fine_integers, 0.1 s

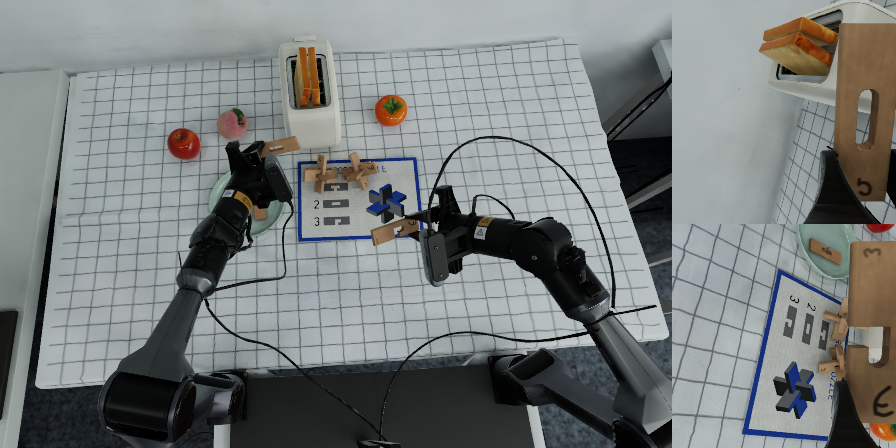R 260 -85 275, 40 58 -71, 80 15 57, 28. L 434 186 239, 88 -24 -41, -46 -24 -85, 28. Camera 42 58 974, 31 -1 -95, -6 -100 -1
25956,-8486,27469,-16524,-23773,-11956,2788,43423,18643,23888,-16973,15353,-13215,2836

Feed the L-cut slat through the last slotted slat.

25539,-8540,28365,-16050,-23924,-12378,0,40605,15356,27058,-12707,17108,-13947,60
